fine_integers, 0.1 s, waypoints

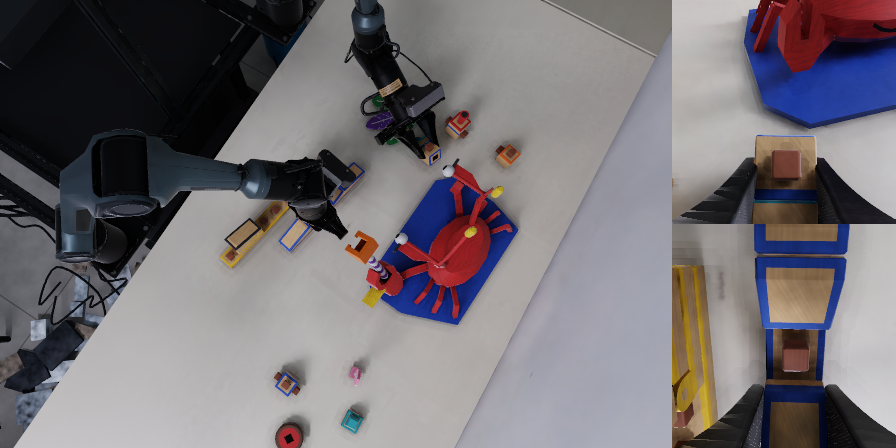R 295 -34 38, 0 2 -100, 99 -16 0, 31. L 410 208 35, 83 -29 -48, -33 -95 1, 31. Camera 453 -195 964, -12 18 -98, 84 55 0
29533,-3385,3808,-23803,-20249,-203,3082,40987,20786,3533,25209,-4122,14973,3096

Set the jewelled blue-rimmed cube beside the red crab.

29498,-3425,3793,-23790,-20269,-214,0,41187,20658,3281,25150,-4113,15283,0
